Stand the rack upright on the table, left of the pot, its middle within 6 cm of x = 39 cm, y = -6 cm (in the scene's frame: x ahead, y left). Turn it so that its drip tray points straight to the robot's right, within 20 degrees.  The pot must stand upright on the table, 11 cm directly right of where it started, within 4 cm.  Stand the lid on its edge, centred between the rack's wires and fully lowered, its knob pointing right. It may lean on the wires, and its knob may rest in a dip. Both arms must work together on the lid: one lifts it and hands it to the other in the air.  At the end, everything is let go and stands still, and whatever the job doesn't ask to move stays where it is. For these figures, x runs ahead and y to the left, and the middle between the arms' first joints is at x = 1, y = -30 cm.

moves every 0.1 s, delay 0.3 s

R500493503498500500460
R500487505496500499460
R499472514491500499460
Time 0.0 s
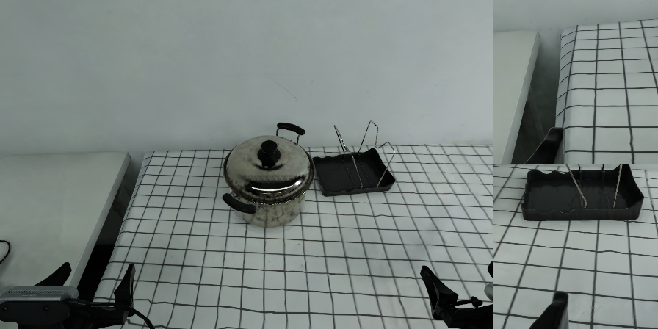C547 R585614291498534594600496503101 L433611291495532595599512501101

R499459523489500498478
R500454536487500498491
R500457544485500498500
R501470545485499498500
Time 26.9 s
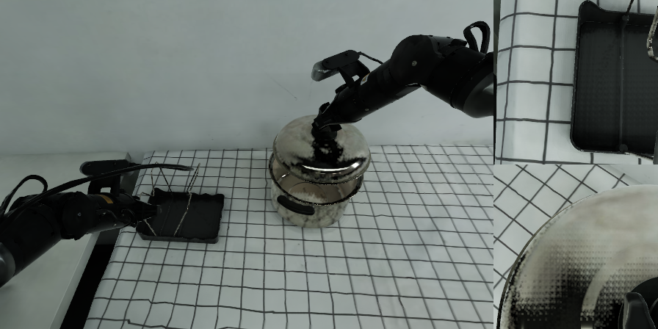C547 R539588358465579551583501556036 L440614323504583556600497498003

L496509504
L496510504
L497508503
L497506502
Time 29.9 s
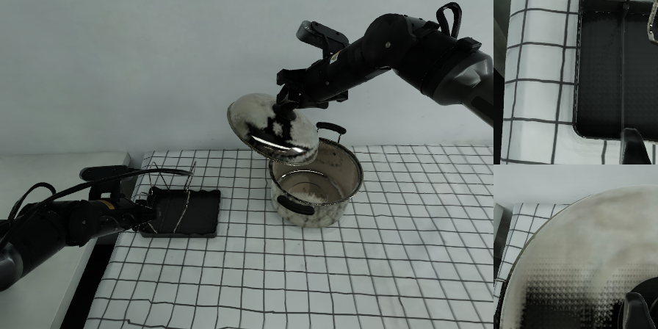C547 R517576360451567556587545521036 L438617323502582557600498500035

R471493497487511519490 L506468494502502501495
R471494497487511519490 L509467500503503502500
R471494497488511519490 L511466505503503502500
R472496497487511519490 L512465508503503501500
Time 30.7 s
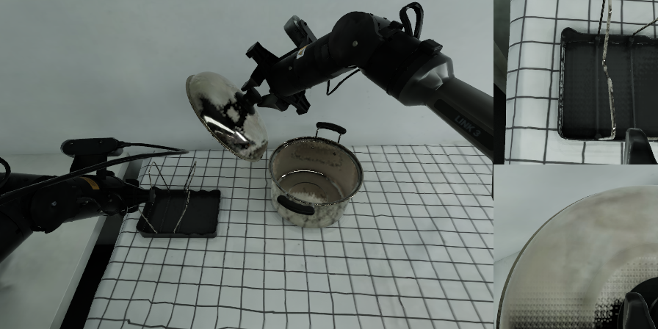C547 R499571359441560554563576484036 L443597322504579561600498496031

R474503496485510519490 L512468507502502502500
R474507495485510518490 L511468506502501501500
R474510495484509518490 L511467505502501501500
R475513494484509518490 L511467503502501501500
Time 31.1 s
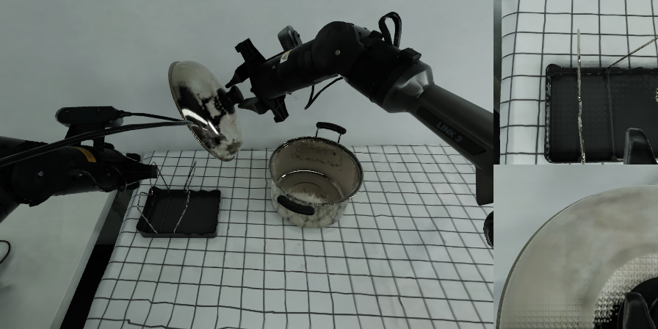C547 R490569358437555554544584467036 L447584325506576564600499492031

R477514494484509517490 L510468502503501501500
R484511496488507512490 L506479501
R485511496489506511490 L505482501
R486511496490505511490 L505484501501499501500
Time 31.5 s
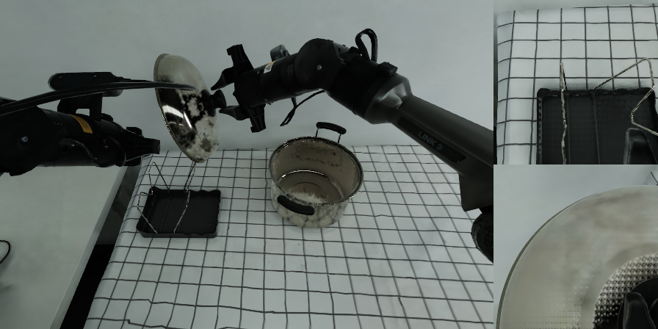C547 R482571356432551553524584451036 L452572326507574567600499490031

R486512497489505511490 L504484501
R489510497492504508490 L502490501
R491510497492504507490 L501492501501499500500
R492510497493503507490 L502494501
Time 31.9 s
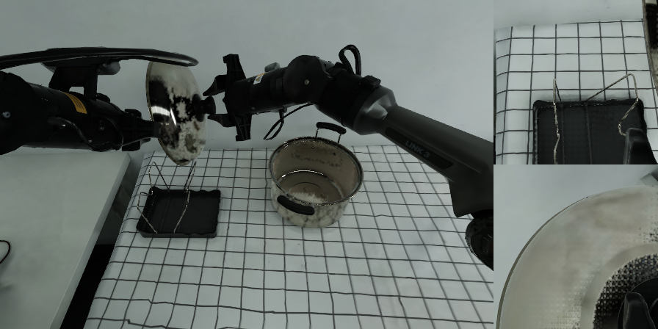C547 R477573355430548553510580441036 L454565326508572569599499489031

R492509497493503507490 L502493501
R491510497493503507490 L502493501
R492509497493503506490 L501495502
R492510497493503506490 L501495502500500501500
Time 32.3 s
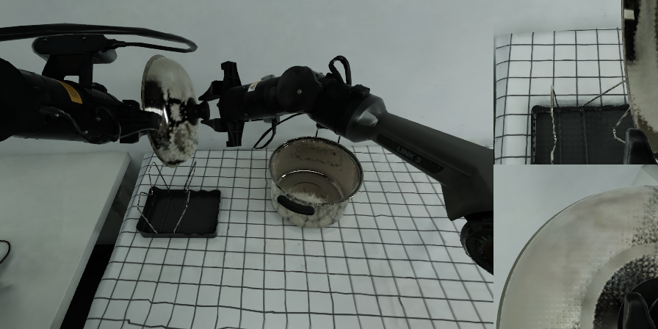C547 R475575354429546553502576435036 L455562326508571569599499490031

R492510497493503506490 L501495501
R494508498495502504490 L500496501
R497506498496501503490
R499505499497501502490 L500501502
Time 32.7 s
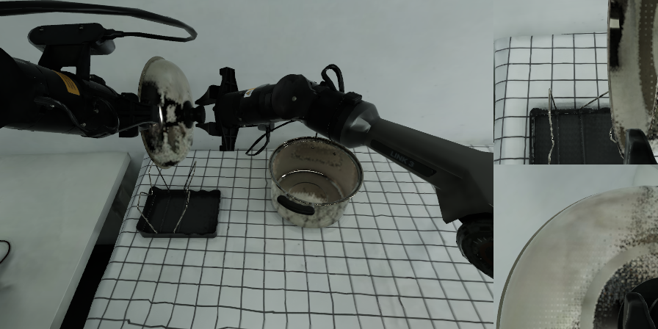C547 R472576354427545552495572431036 L456559326508571570599499489031

R499504499 L500502502
R500504500 L500502502
R500504499 L500501502
R499503499
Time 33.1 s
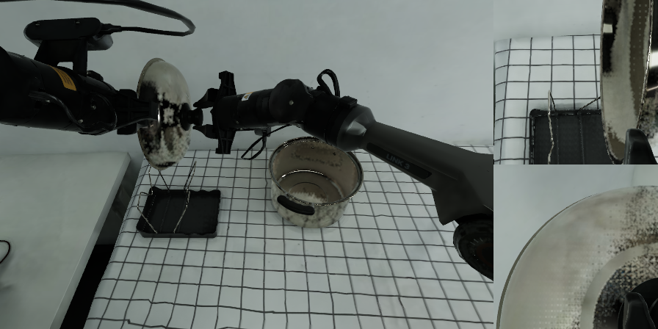C547 R471577354427544552492570429036 L456558326508571570599499489031

hold
hold
hold
L499501502502499499492
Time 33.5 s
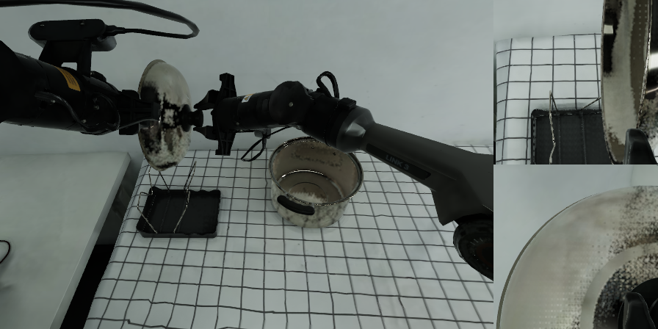C547 R471578354427545552491569428036 L456559326508571570599500489031

L498503505503500500492
L498503505
L498504505503500500500
L496504506504500500500
L496503505503500500500
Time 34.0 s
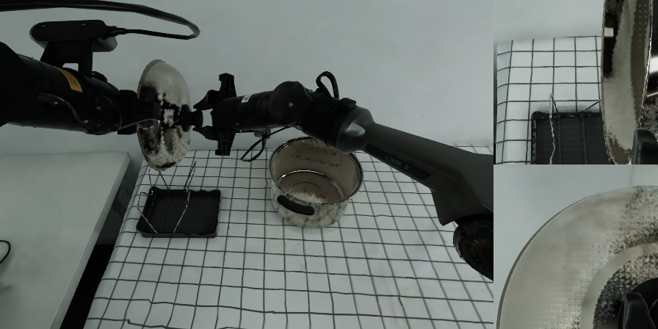C547 R471578353427544552491569428036 L456559327508571570599500489023

L496503505504501500500
L497502505504501500500
L498502504504501499500
L499501504504501499500
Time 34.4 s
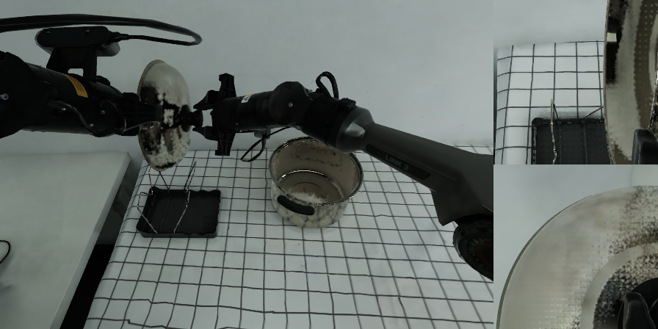C547 R471578353427545552491569428036 L455561329507569572599500490023

L500502505504501499500
L501502504504501499500
L501502504503501499500
L500502504
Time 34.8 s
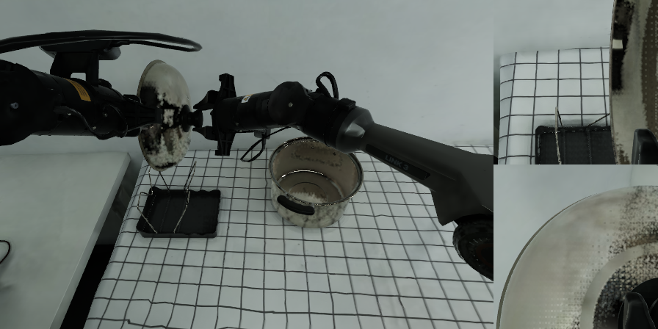C547 R471578353427545552491569428036 L454562331507567574599501490023

L500502504
L500503504
L501505505
L501506506
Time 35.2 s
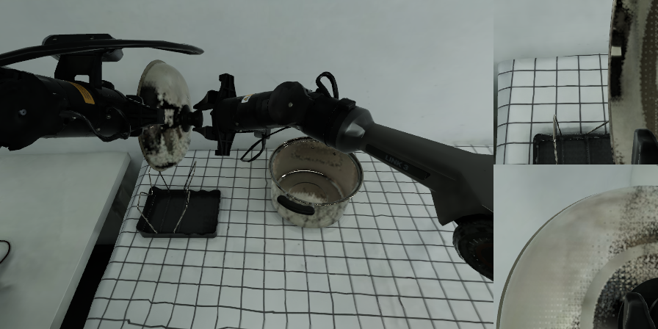C547 R471578353427545552491569428036 L455563332508566575599500489023

L501507507
L500500500
R500498498 L500500500
R500498498
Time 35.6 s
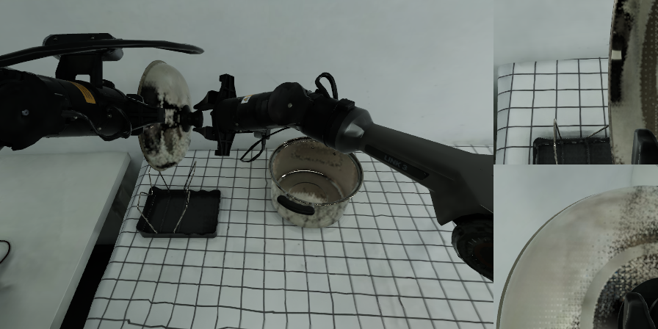C547 R471579354427545552491569428036 L455563333508565576599500489023

R500498498
R500498498 L500501500500500500477
R500499498 L500501500500500500477
R500498499 L499501500500499500486
R500498499 L499501500500499500486
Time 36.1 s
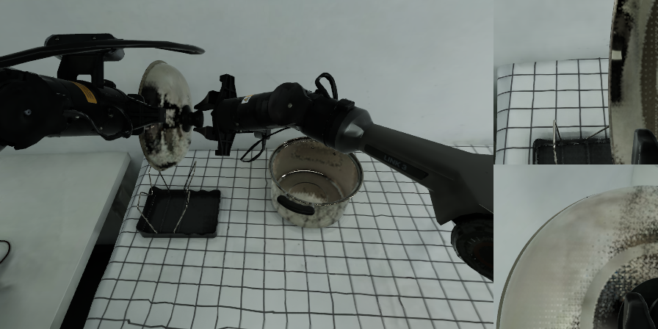C547 R471579354427545552491569428036 L455563333508565576599500489020

L499501500500499500486
hold
hold
hold
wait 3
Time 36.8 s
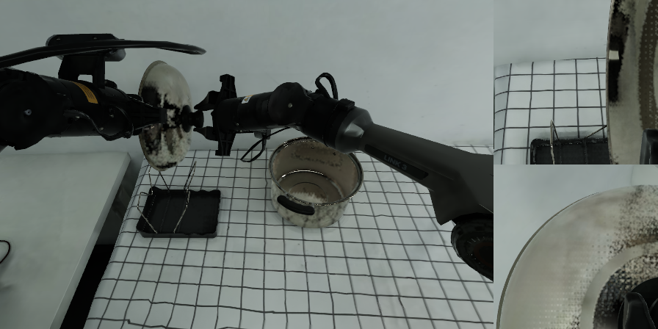C547 R471579354427545552491569428036 L455563333509565575599500488016

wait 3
L499500500500500500514
L499500501500500500511
L499500501500500500508
hold
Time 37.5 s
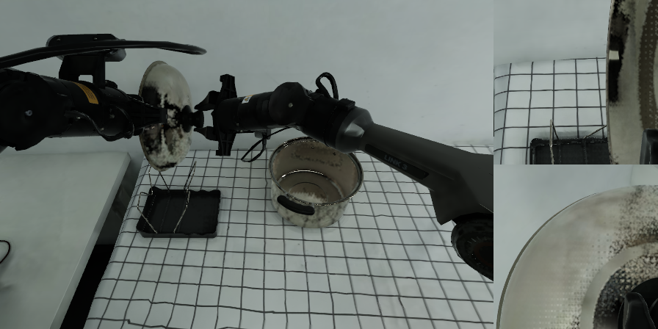C547 R471579354427545552491569428036 L455563333509565576599500489016

hold
hold
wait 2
L501496498499501500500
L501493496498501500500
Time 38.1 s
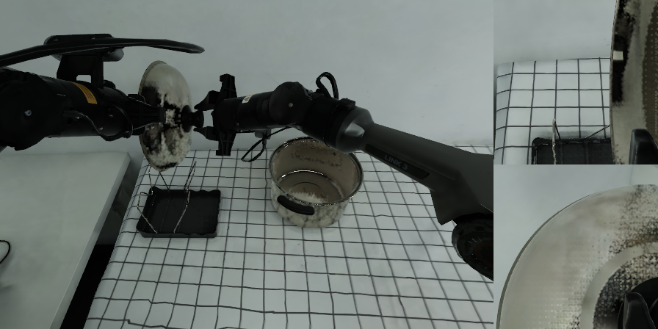C547 R471579354427545552491569428036 L455563333508565576600500490026

L501486491496501501505
L501480487495501501505
R502503503 L502481487495501500500
R503505505 L503484488496501500500
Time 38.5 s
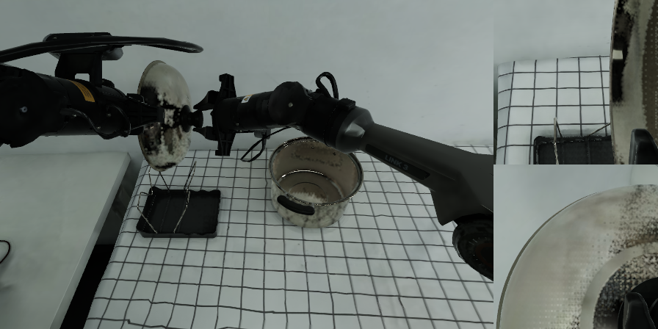C547 R471578353427544552492569428036 L454562333508566575599501489027

R503505505 L504491492497502499500
R502505503 L503496495
R502504503 L504498497
R502504503 L503497498
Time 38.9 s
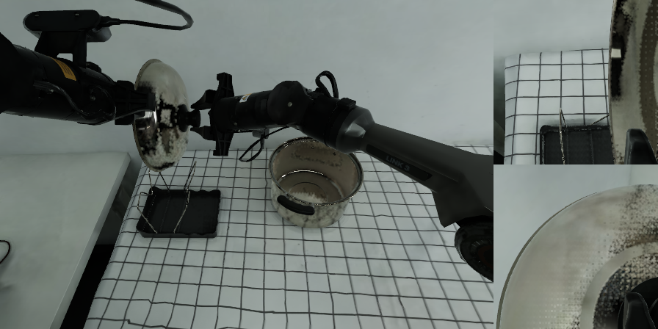C547 R470577352426544551492570429036 L454557330507569572599501490030

R501504503 L503497498
R501504502 L503497498
R501503502 L502497498
R501502501 L502498498
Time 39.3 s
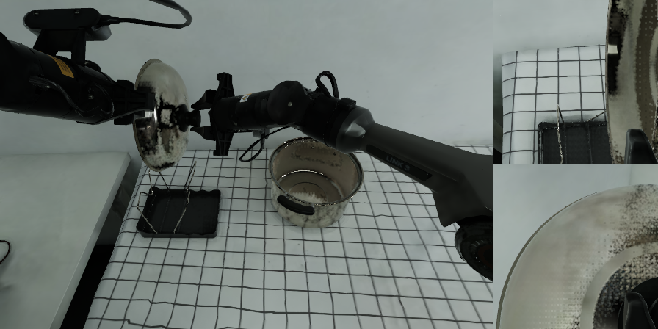C547 R470577352426544551492570429036 L454556329508570571599501488030

L502499499
hold
hold
L500502502500499500492
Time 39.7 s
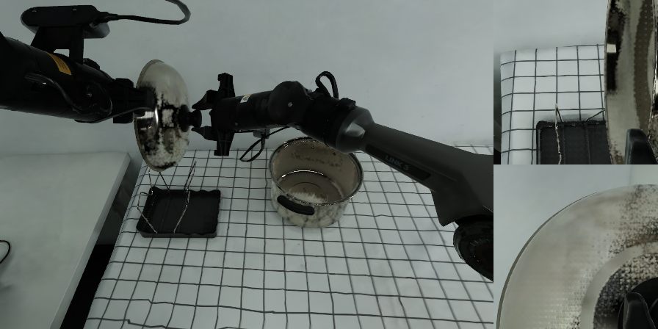C547 R471578353427544551492569428036 L454556329508570571599500488030

L501504504500499500492
L500505505
L500506507
L500507508500499500500
L500508508
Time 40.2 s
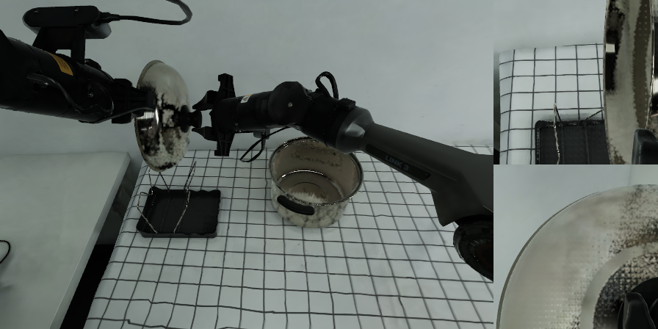C547 R471578353427545551492569428036 L455556329508570571599500488023

L500509508
L500509509499499500500
L500509508
L499508507
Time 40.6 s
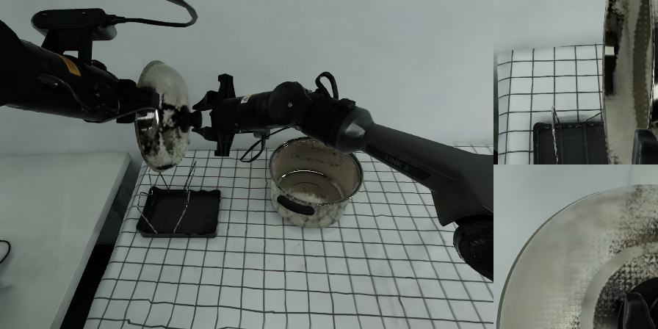C547 R471578353427545551492569428036 L455557331508571570599500488023

L499506507
L499507507
L499508507
L498508507
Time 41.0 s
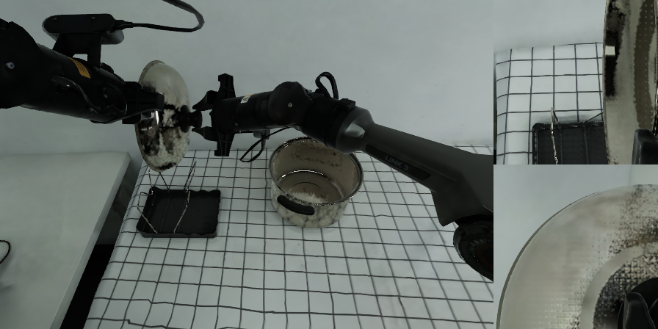C547 R471578353427544551492569428036 L456559333508571570599500488023

L498507507
L499507507
L499507506
L499508507
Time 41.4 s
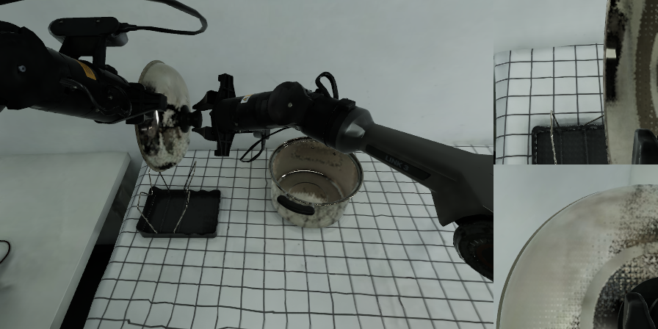C547 R471578353427544551492569428036 L456560334508571570599501488023

R499500499 L499509507
R498499498 L499510507
R498498498 L500500500
R499497498 L500500500500500500500
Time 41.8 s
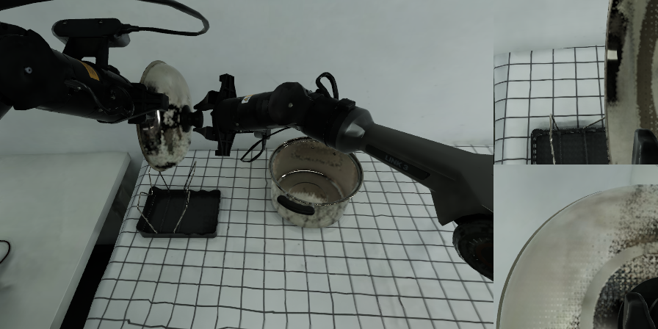C547 R471578354427545552491569428036 L456561335508571570599500488023

R499497498
R499497499
R499498499
R499498499 L500501501500500500477
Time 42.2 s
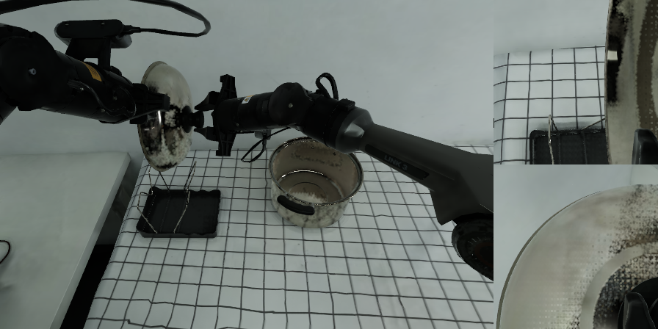C547 R471579354427545552491569428036 L456561336508571570599500488023

R499498499 L500501501500500500478
R499498499 L499501501500500500480
R499498498 L499501501500500500481
R499498498 L499501501500500500481
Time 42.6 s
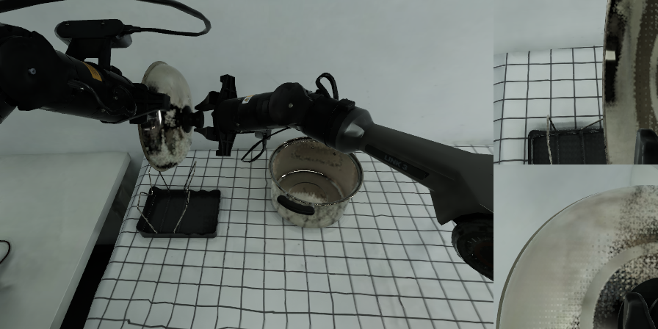C547 R471579354427545552491569428036 L456561336509571570599500488021

R499498498
R499498498
R499498498
R499498498
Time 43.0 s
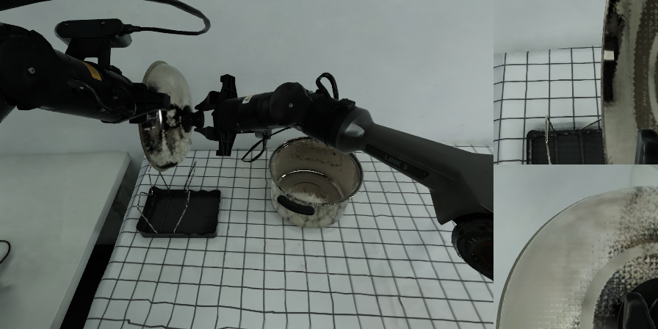C547 R472579354427545552491569428036 L457561336509571570599499488020

R499498499
R499498499
R499498499
R499499499
R499498499 L499501500500500501514
R499499499 L499501500500500501506
R499499499
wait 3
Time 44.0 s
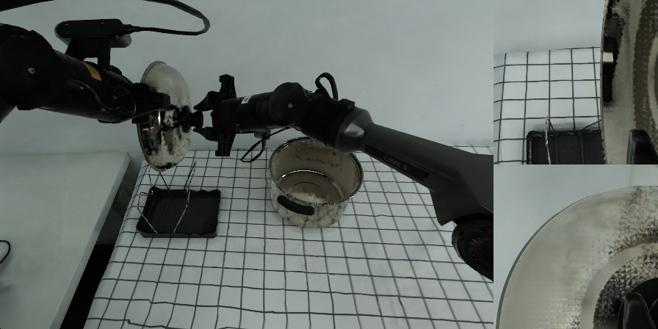C547 R471579354427545552491569428036 L457561336510571570599499487027

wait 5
L498497497
L496494494
L494493493499499500490
L491493492497499500490
L489492492496499500491
R502500502 L490493493497500500491
